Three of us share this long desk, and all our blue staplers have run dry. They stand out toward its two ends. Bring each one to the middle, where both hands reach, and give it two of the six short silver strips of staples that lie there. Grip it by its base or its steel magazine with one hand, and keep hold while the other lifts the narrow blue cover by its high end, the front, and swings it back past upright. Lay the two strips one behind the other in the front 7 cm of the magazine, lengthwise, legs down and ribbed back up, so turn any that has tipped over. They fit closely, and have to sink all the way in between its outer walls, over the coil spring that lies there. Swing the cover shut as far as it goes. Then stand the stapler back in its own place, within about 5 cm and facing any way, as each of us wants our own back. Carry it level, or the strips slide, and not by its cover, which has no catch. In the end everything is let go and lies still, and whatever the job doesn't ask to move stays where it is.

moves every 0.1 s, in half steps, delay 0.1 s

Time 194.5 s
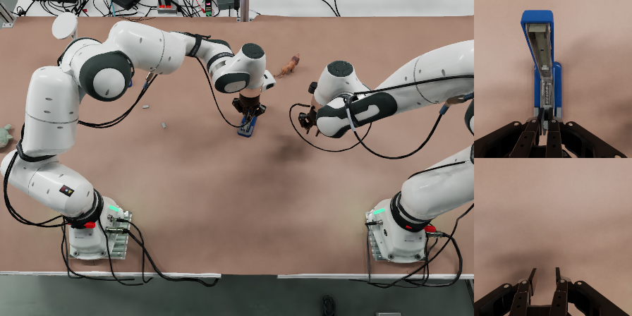C565 R569763397500600500595500470032e624615334 L508772419498600494595500467010e414648379

L498500498
L498500496
L498500496
L498500496
L498500496
L496500496
L496500498
hold
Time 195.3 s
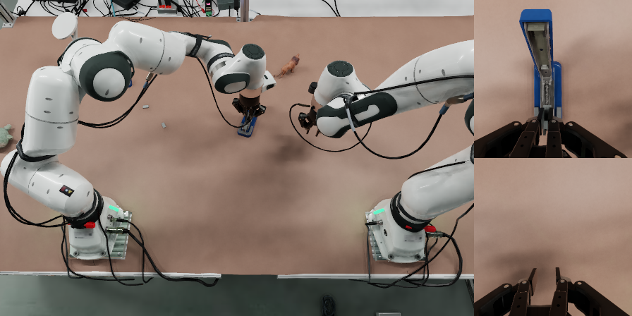C565 R569763397500600500595500470032e624615334 L508772419498600495594500467010e414648379

hold
hold
hold
hold
hold
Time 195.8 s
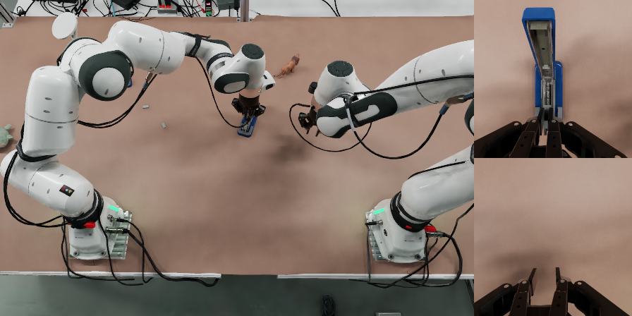C565 R569763397500600500595500470032e624615334 L508772419498600494594500467010e413648379

L500504498
L500510498
L502510498
L504510500
L504510502
L506510502
L506510502
L506512504
L506512504
L506512504
L506512504
L506510504
